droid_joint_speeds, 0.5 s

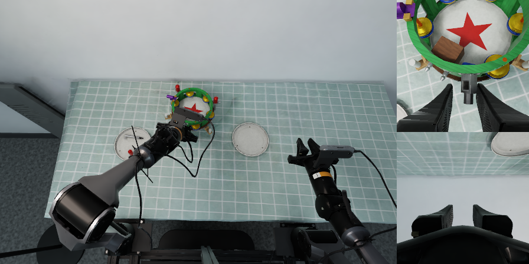R joints 1 58 -12 7 -19 -6, 293 -295 171, 92 0 -39, 0 100 0, 29. L joints -33 95 -55 22 24 -31, 361 119 108, 54 -11 -83, -32 -94 -9, 28. Camera 36 50 851, 39 1 -92, 2 -100 0

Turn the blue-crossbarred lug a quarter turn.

[0.00, 0.00, 0.00, 0.00, 0.00, 0.00, 0.70, 0.44, 0.02, 0.08, -2.24, 0.14, 2.10, 0.70]
